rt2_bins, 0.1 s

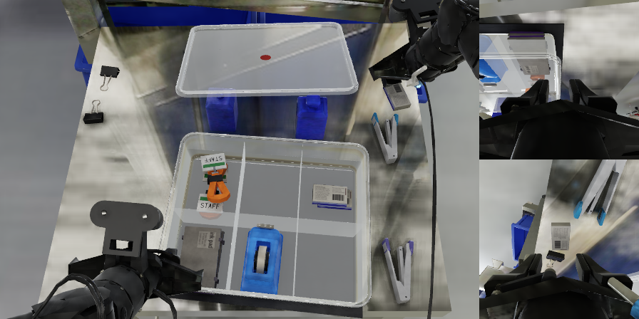R 529 -241 61, 35 9 -93, -25 97 0, 47. L 198 140 94, 57 -3 -82, 7 100 1, 28. Camera 7 -14 705, 49 6 -87, 4 -100 -5

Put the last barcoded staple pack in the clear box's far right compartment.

0 128 128 121 128 128 128 94 128 128 123 128 128 128 163
